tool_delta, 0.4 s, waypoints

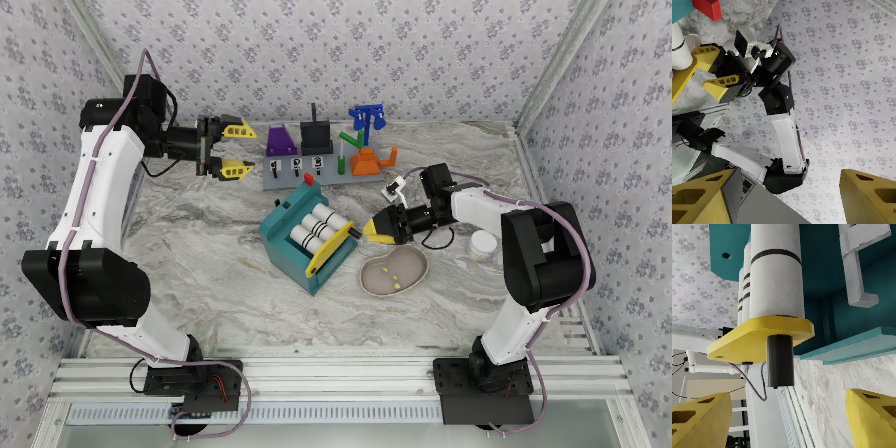R 71 715 392, -95 28 -16, 23 94 26, 57. L -161 502 447, 94 31 14, 19 -81 56, 49. Camera 855, -1 86 50, 100 1 0

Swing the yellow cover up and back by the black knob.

R504496528498501498499 L500500500500500500501
